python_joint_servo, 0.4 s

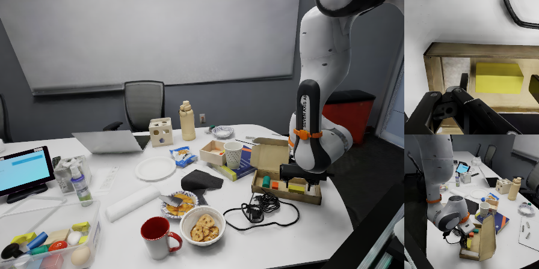R joints 14 34 -15 -156 4 192 53, 369 -65 47, 7 -16 -99, 83 56 -3, 74. Camera 12 591 615, 77 -49 -42, -56 -82 -8
arm.servo_j([0.244, 0.585, -0.265, -2.717, 0.065, 3.353, 0.928])
arm.gripper.move(0.074)

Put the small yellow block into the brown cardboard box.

arm.servo_j([0.377, 0.244, -0.445, -2.641, -0.047, 2.933, 0.708])
arm.gripper.move(0.034)
